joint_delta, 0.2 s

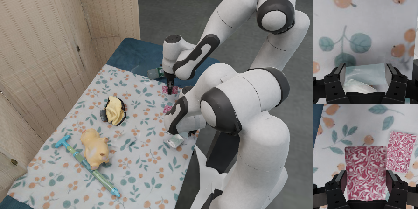R joints -15 -3 13 -156 2 152 117, 399 -270 111, -1 1 -100, -24 97 1, 53. L joints -33 15 -14 -151 13 164 -9, 265 -71 28, -2 2 -100, -99 10 2, 53. Camera 220 535 1068, 18 -57 -80, -95 -30 0

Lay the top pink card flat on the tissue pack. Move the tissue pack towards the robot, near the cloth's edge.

R500500500500500500500490 L486519514512515523480490
